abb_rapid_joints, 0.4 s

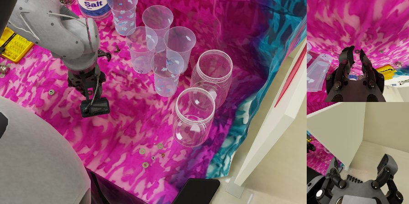R joints -95 -69 149 -119 -13 -47 74, 355 -443 350, 89 37 -27, 38 -92 0, 121. L joints -10 -67 43 -92 63 -43 -20, 366 143 59, 0 0 -100, -67 75 0, 14. Camera 28 -253 971, 39 22 -89, 50 -87 0
T_ROB_R: MoveAbsJ [-95.4,-69.1,149.2,-119.1,-12.7,-46.6,73.6], vmax, fine, tool0;
T_ROB_R: g_MoveTo 120.6;
T_ROB_L: MoveAbsJ [-9.7,-67.1,42.5,-92.1,63.2,-42.8,-19.6], vmax, fine, tool0;
T_ROB_L: g_MoveTo 14.0;

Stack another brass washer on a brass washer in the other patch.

T_ROB_L: MoveAbsJ [-9.4,-74.9,41.5,-91.7,57.9,-41.5,-23.6], vmax, fine, tool0;
T_ROB_L: g_MoveTo 0.0;
